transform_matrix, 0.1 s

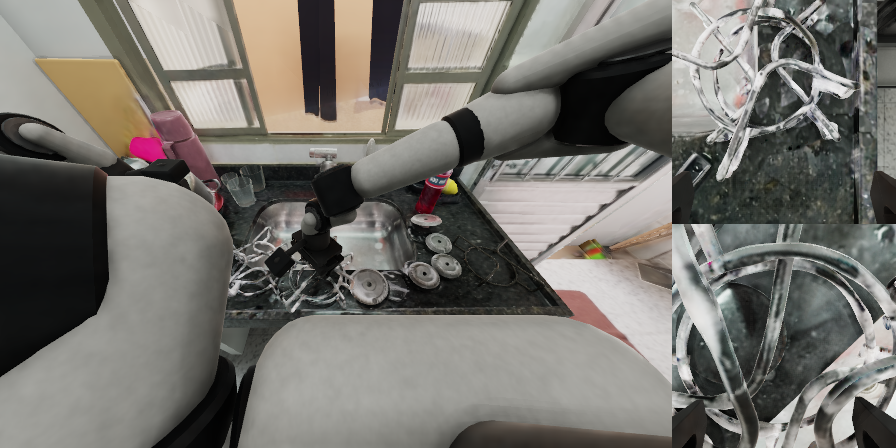R 311 101 84, -7 5 -100, 75 67 -2, 68. L 321 354 217, -1 -43 -90, -100 1 0, 80. Base. Camera 64 58 488, 69 -1 -72, 0 -100 1
right matrix: -0.663 0.746 -0.067 0.311 0.745 0.666 0.047 0.101 0.080 -0.019 -0.997 0.084; gripper: 0.068
left matrix: -0.003 -1.000 -0.007 0.321 -0.904 0.006 -0.427 0.354 0.427 0.005 -0.904 0.217; gripper: 0.080
base: 0.000 0.000 0.000

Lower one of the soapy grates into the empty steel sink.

right matrix: -0.662 0.746 -0.065 0.311 0.745 0.665 0.046 0.101 0.078 -0.018 -0.997 0.082; gripper: 0.028
left matrix: -0.002 -1.000 -0.008 0.321 -0.904 0.005 -0.427 0.354 0.427 0.007 -0.904 0.217
